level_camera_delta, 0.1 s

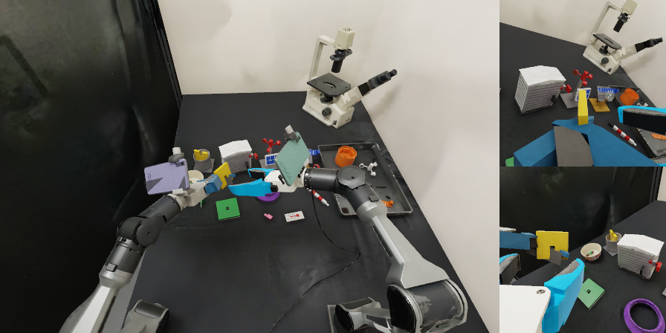R -30 572 440, -86 39 34, 46 30 83, 93. L -104 548 461, 45 29 85, 86 -42 -31, 9. Camera 858, -1 75 66, 100 1 0

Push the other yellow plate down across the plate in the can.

R501502497499499499501 L500496501501500500491
